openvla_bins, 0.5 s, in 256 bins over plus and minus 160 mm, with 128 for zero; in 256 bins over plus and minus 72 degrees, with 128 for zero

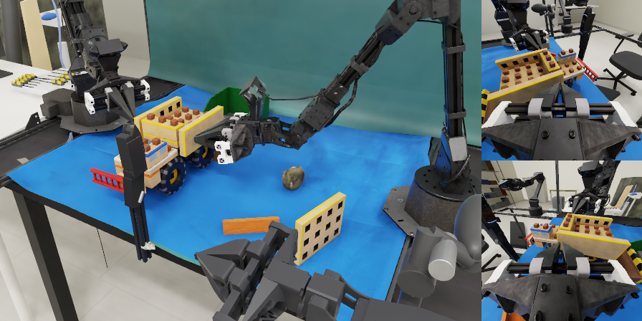R -86 -49 883, -96 -1 29, 25 -50 83, 0. L -251 -102 961, 55 68 -48, -81 30 -50, 0. Camera 546, 0 -86 -51

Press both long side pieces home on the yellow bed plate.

121 128 131 128 128 128 0 132 134 126 128 128 128 0
